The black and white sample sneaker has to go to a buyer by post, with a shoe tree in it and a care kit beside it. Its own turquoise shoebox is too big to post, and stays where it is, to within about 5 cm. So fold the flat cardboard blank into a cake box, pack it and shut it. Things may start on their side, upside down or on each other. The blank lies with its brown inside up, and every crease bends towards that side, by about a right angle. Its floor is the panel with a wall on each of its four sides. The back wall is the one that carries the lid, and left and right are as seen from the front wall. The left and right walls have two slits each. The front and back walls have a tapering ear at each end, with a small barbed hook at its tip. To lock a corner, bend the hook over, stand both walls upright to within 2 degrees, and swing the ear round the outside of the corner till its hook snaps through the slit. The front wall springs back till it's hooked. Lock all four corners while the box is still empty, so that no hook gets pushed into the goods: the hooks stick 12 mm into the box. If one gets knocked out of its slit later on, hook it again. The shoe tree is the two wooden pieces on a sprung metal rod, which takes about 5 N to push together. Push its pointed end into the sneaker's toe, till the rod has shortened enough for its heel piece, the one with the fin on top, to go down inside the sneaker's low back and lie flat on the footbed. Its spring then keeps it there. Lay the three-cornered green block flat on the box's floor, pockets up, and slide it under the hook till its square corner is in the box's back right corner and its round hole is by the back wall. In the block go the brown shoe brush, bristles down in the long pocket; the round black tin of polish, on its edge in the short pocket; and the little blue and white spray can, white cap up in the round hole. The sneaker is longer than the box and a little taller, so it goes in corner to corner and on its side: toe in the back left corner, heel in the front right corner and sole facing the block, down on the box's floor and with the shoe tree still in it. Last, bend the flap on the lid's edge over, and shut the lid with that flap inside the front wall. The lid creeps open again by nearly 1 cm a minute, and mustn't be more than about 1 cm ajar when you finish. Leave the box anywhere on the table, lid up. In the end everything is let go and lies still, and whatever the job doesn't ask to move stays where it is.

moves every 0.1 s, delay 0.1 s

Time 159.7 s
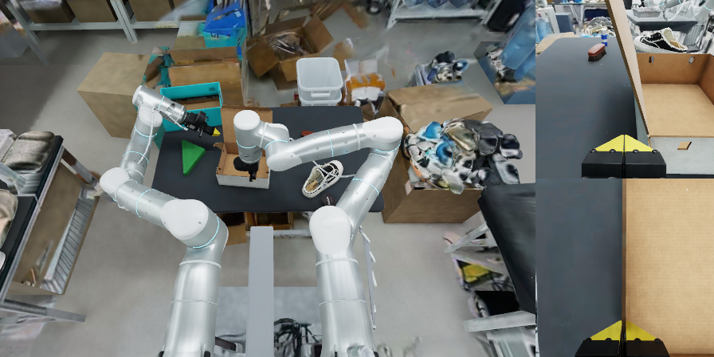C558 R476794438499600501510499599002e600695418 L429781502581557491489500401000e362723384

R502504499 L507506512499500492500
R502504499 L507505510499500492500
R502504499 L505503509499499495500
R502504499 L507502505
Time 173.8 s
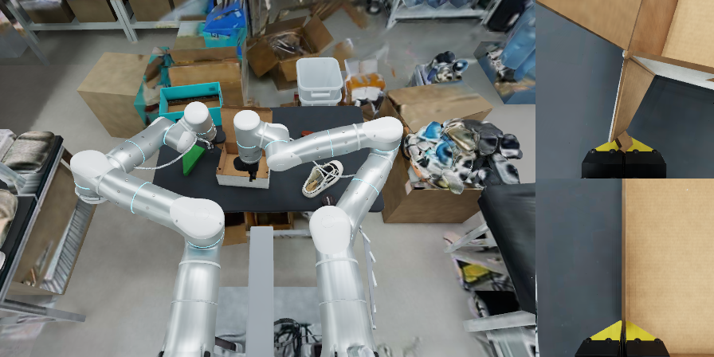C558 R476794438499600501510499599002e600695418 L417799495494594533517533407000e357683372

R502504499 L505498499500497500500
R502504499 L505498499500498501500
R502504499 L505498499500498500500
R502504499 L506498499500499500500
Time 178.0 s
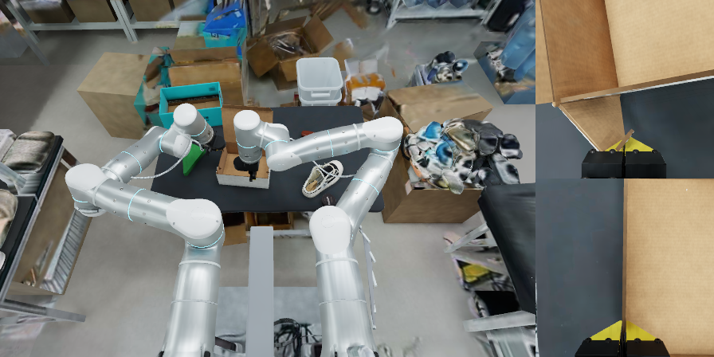C558 R476794438499600501510499599002e600694418 L423798491509594532473534410000e352691365

R502504499 L503501496500499500500
R502504499 L501501497
R502504499 L501501497500498500500
R502504499 L501501497
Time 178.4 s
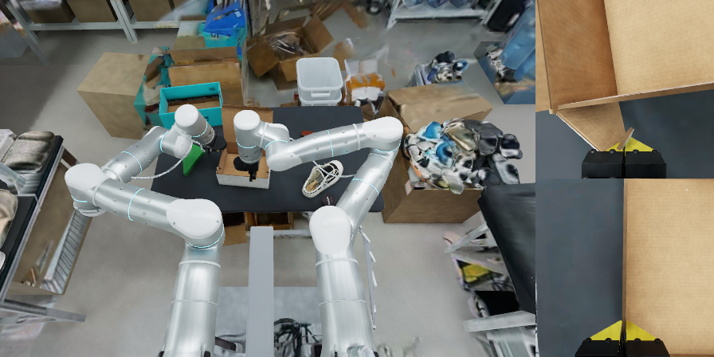C558 R476794438499600501510499599002e600694418 L424798490509594532475534409000e353691365

R502504499 L502501496500498500500
R502504499 L502501496500497499500
R502504499 L502501496500497500500
R502504499 L501501497500497500500
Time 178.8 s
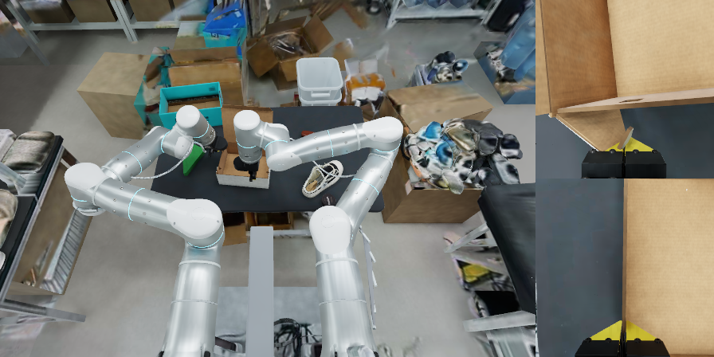C558 R476794438499600501510499599002e600694418 L425798489508594533478534409000e353690365

R502504499 L501501497500497500500
R502504499 L502501497
R502504499 L502501497
R502504499 L502501498
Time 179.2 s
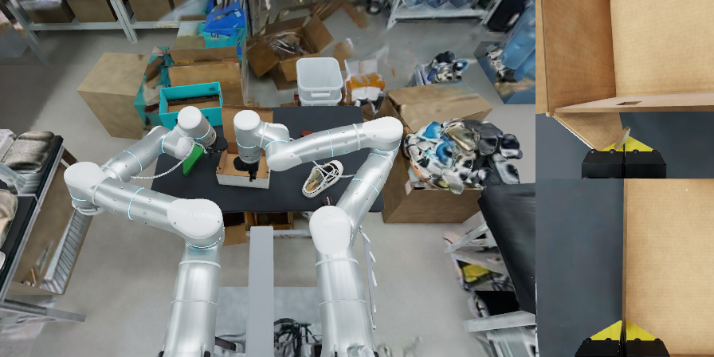C558 R476794438499600501510499599002e600694418 L425798488506594533482534408000e353689365

R502504499
R502504499
R502504499
R502504499
R502504499
R502504499
R502504499
R502504499
R502504499
R502504499
R502504499
R502504499
R502504499 L504500500500497500500
R502504499 L508499499500495500500
R502504498 L510499497500496500500
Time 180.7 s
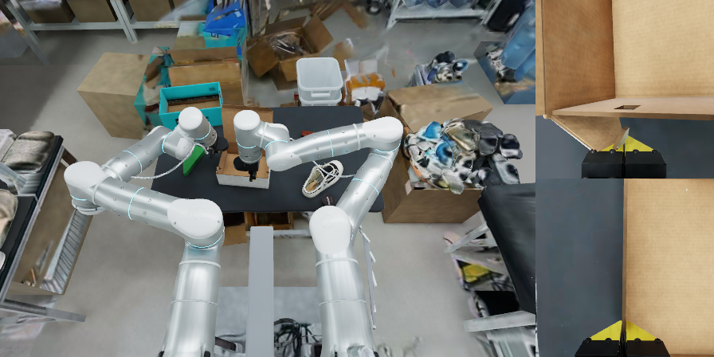C558 R476794438499600501510499599002e600694418 L426798488505594533485534407000e353688365

R502504499 L510498496500496500500
R502504499 L510498497
R502504499 L510498497
R502504499 L509498498
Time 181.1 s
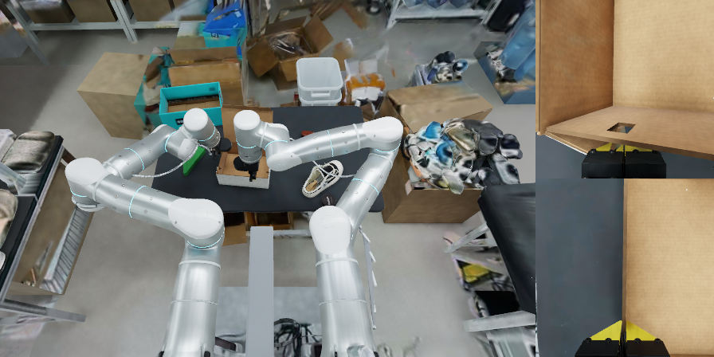C558 R476794438499600501510499599002e600694418 L429799486504594533490533406000e354686367

R502504499 L508498499
R502504499 L507498500
R502504498 L507498500
R502504498 L508498500
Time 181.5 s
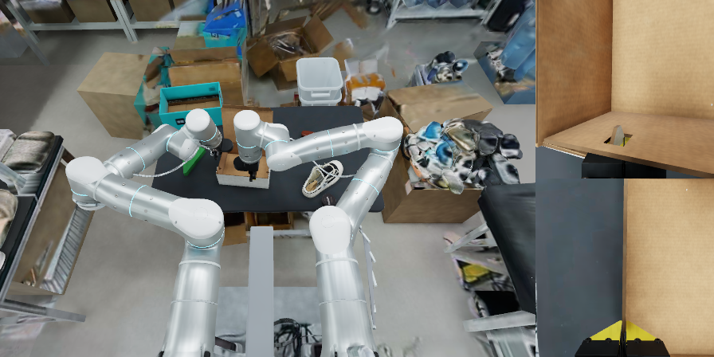C558 R476794438499600501510499599002e600694418 L430798485503594533490534406000e354686367

R502504499 L508498500
R502504499 L506498501
R502504499 L504498501
R502504499 L502498501
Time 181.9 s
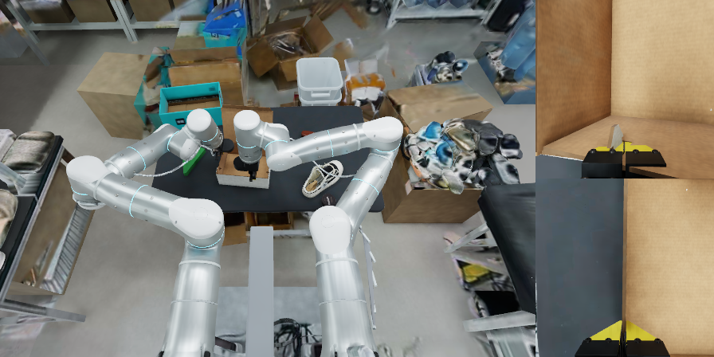C558 R476794438499600501510499599002e600694418 L431799485503594533490533406000e355685368

R502504499 L500498501
R502504499 L498498502
R502504499 L497498502
R502504499 L495498503
R502504499 L493498504
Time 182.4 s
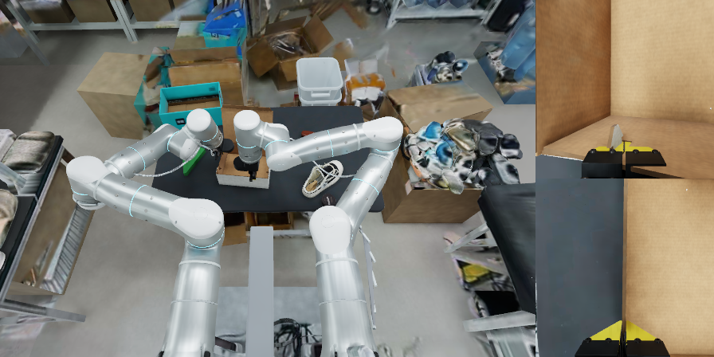C558 R476794438499600501510499599002e600694418 L431798485504594533489533406000e355685368

R502504498 L489495504
R502504498 L486491503
R502504499 L486490503
R502504499 L489489503
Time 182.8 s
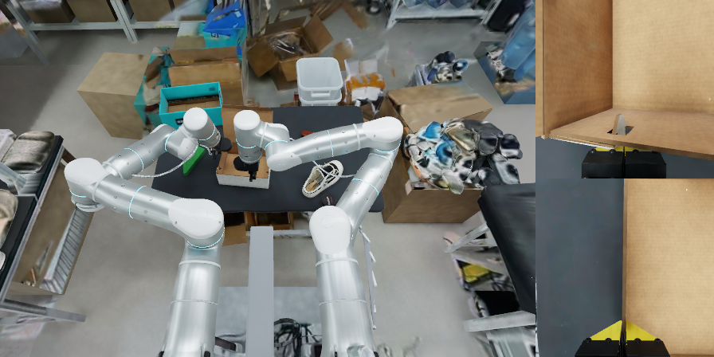C558 R476794438499600501510499599002e600694418 L429797486504594533488533406000e354686366

R502504499 L493488503
R502503499 L496491503
R502504499 L498495502
R502504499 L499498500
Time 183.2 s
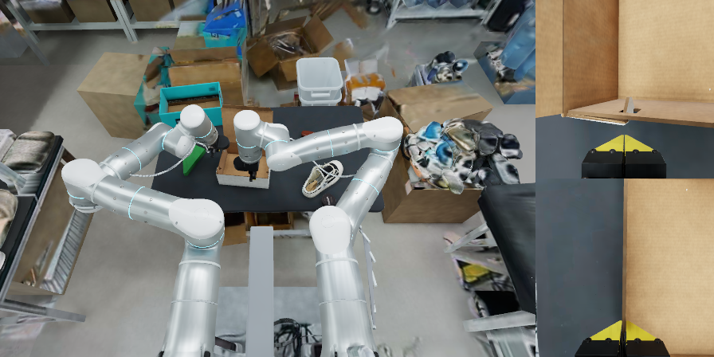C558 R476794438499600501510499599002e600694418 L426794486504594533489534406000e354684364

R502503499 L499498500
R502504498 L499498501
R502504498
R502503499
R502503499
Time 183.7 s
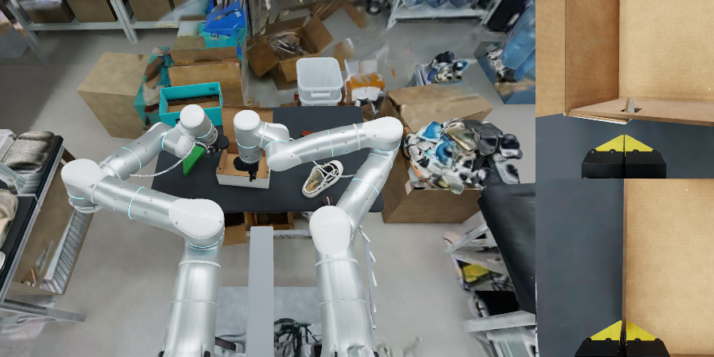C558 R476794438499600501510499599002e600694418 L426793486504594533489534406000e354684364

R502504499
R502504499
R502503499
R502504499
R502504499
R502501499499500499524 L494499498499506502540
R502499498499500499524 L488498497498512505540
R500497500500501500517 L487498498498509504540
R498490502 L491498500499505502540
R498486502 L493499500499505502540
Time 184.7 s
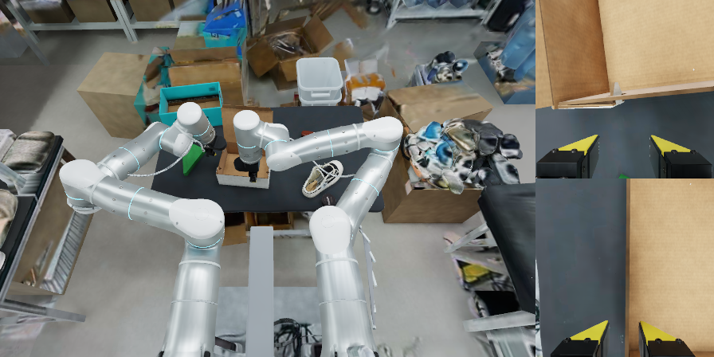C558 R477794437500600500511500599025e600695418 L423793485503595531476531408044e353683363

R497482502 L493499499499505502526
R497481503 L494498499499505502509
R497481503 L494499499499505502500
R497481504 L494499499499505501500
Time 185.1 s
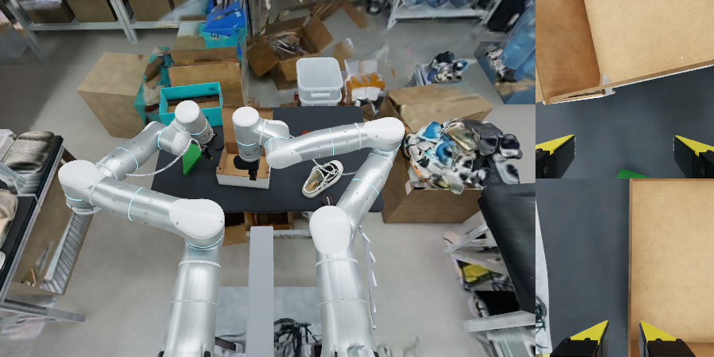C558 R477790437501600500511500599026e601694418 L421793485503596529467528410085e353682362

R497486504 L495499500
R497492504 L491498499499506502500
R499497502 L489498497498512504500
R499498501 L489498498498509503500
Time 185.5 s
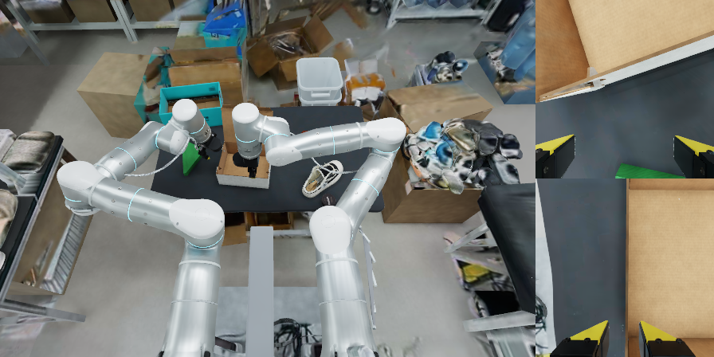C558 R477785437500600500511500599026e601694417 L419792484503596527459526413085e353682361

R499498501 L487497499498509503500
R500498501 L486497498498512504500
R500499501 L487497499498509503500
L488498498498509502500
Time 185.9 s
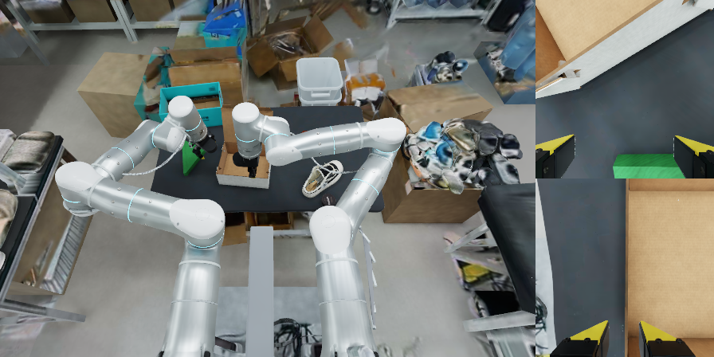C558 R477785438500600500511500599026e601694417 L414791482502597523441520422085e353681359

L486497498498512503500
L487498498498509503500
L488497499498509502500
L487497498498513502500
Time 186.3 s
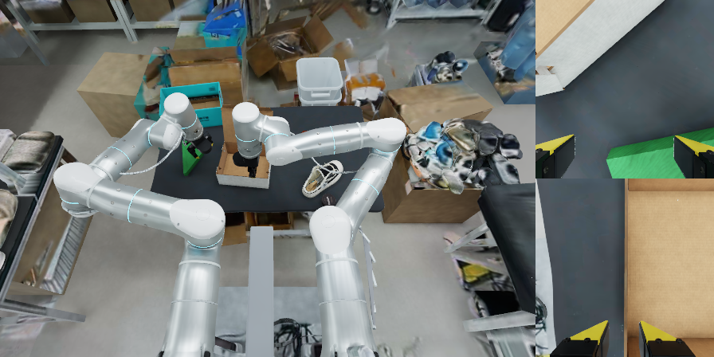C558 R477785438500600500511500599026e601694417 L409791481502598520430515430085e353680358

L487497499498509502500
L487498499498509502500
L487497498498513503500
L488497498498509502500
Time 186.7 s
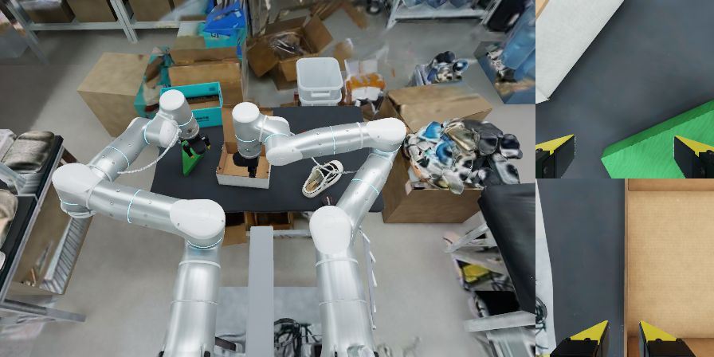C558 R477785438500600500511500599026e601694417 L405790480502599515416510446085e353680357

L488497499498509502500
L487497498498513502500
L488498499498510502500
L487497499498508501500
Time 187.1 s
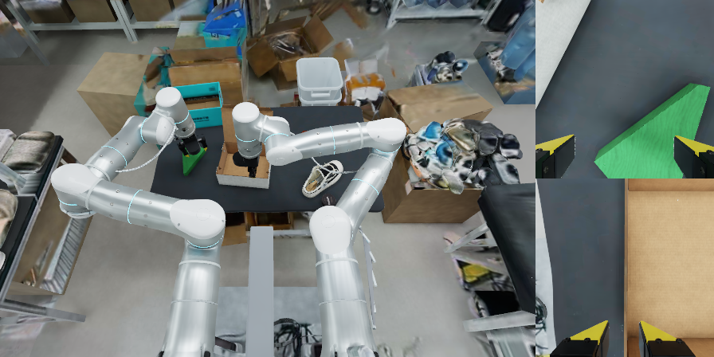C558 R477785438500600500511500599026e601694417 L400789478501599512408505461085e353679357

L488497498497511501500
L488498499498510501500
L488498500499509502500
L490498498498509501500
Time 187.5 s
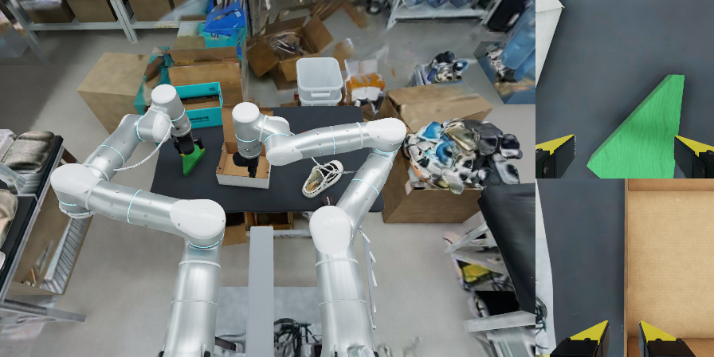C558 R477785438500600500511500599026e601694417 L396788477501600508403503476085e353678356

L490498498498508501500
L491498500499506501500
L492498500499506501500
L493498499499506500500
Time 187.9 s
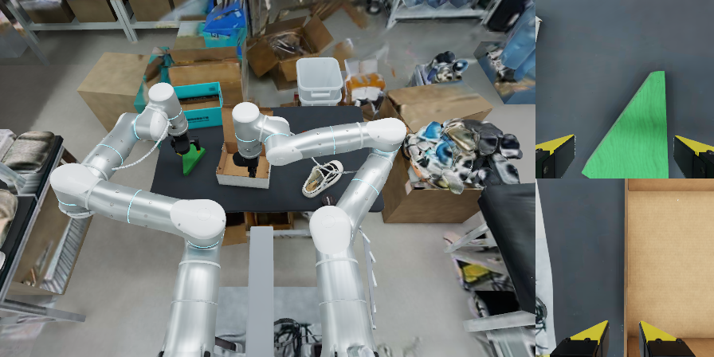C558 R477785438500600500511500599026e601694417 L392788476500600506401501487085e353678356

L493498499499506500500
L493499499499505500500
L495499500499504501500
L495499500499504501500
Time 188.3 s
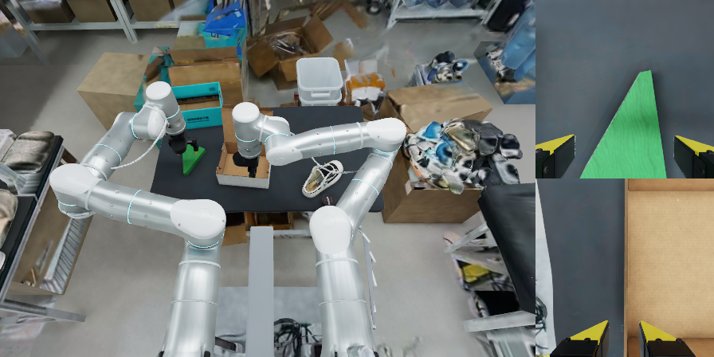C558 R477785438500600500511500599026e601694417 L390787475500600504400500497085e353678356

L497499500499503500500
L498500500499503500500
L498500501499503500500
L499500501499503500500
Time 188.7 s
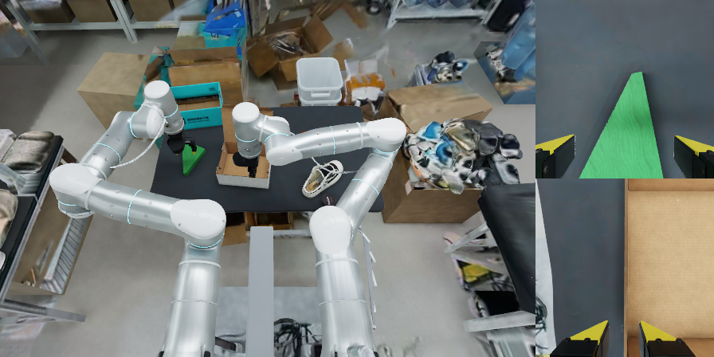C558 R477785438500600500511500599026e601694417 L388787475500600502400500502085e353677356

L499500501500503500500
L499500500500503500500
L498500500499503500500
L497500500499503500500
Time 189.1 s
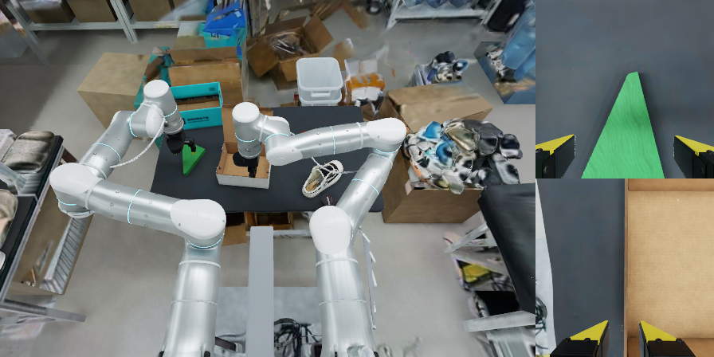C558 R477785438500600500511500599026e601694417 L387787475500600502400500507085e353677356

L497499501500503500500
L499500500500503500500
L498500499499503500500
L497500499499503501500
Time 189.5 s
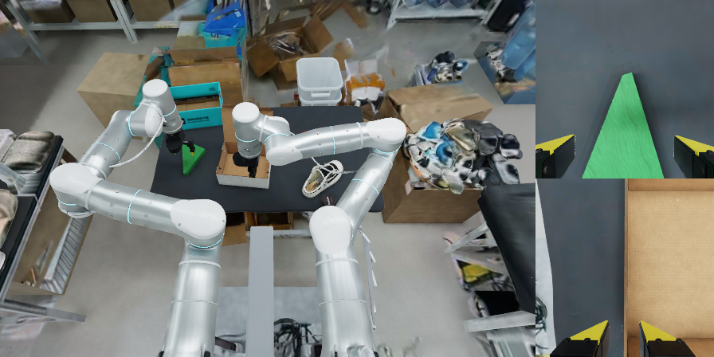C558 R477785438500600500511500599026e601694417 L386786474500600501401500511085e353677356

L497499501
hold
hold
hold
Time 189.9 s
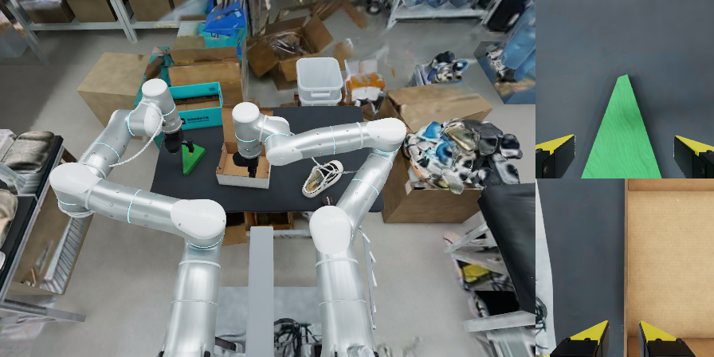C558 R477785438500600500511500599026e601694417 L385786474499600500401499513085e353677356

hold
L501507500
L501513500
L502517499
L501518498
L501518499
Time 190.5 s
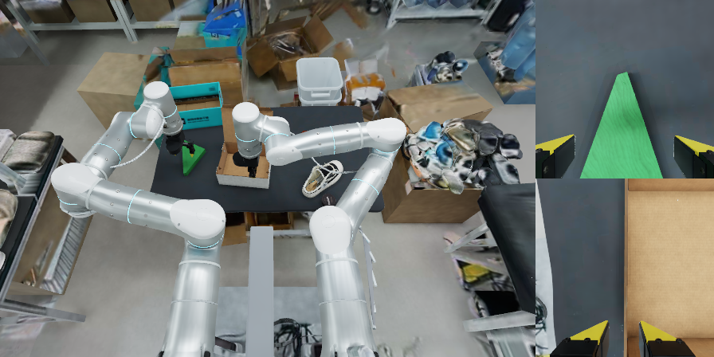C558 R477785438500600500511500599026e601694417 L385789475499600501401499513085e353679357

L501518499
L501513499
L501513498
L501515499
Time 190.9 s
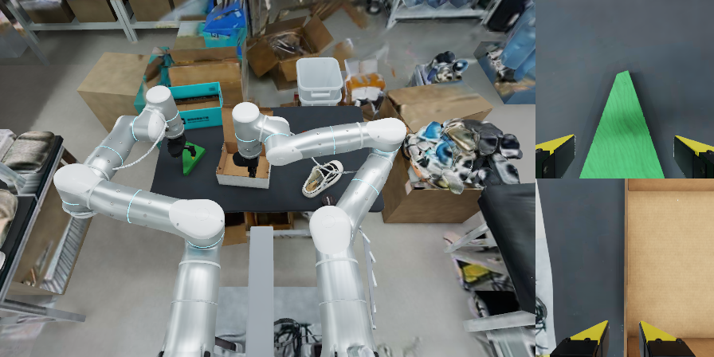C558 R477785438500600500511500599026e601694417 L385795475499600500401499513085e353682358

L501518498
L501517499
L501515499
L501513499
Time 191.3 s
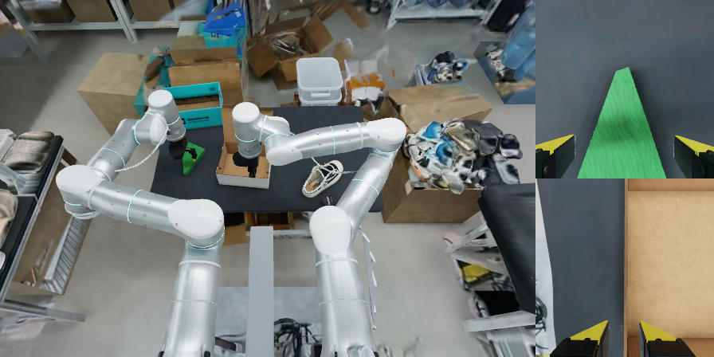C558 R477785438500600500511500599026e601694417 L385801475499600501401499513085e352685359

L501509499
L501509499
L501509499
L501511498
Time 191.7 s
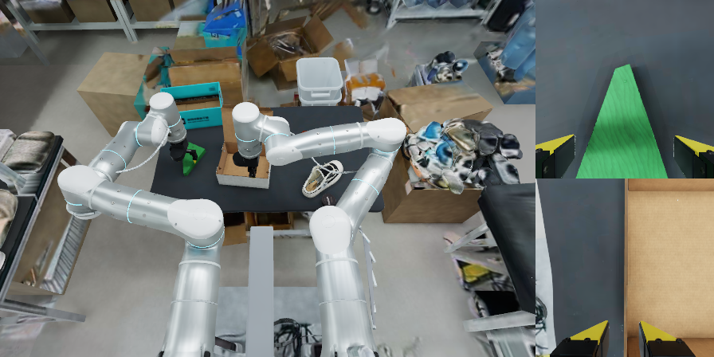C558 R477785438500600500511500599026e601694417 L385804475499600501401499513085e352686360

L500510499
L500509499
L500508499
L501507499
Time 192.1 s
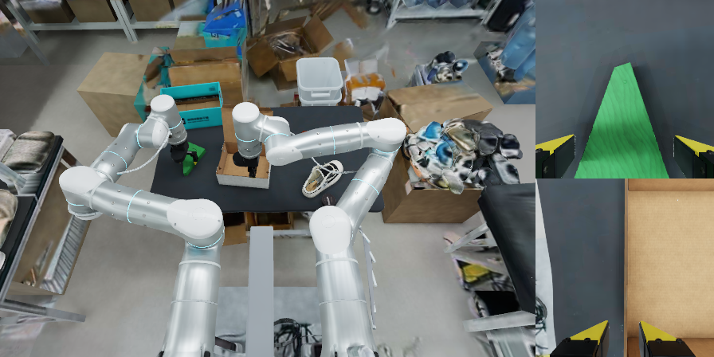C558 R477785438500600500511500599026e601694417 L385807475499600500401499513085e352688360

L501507499
L501506500
L501505499
L501505499
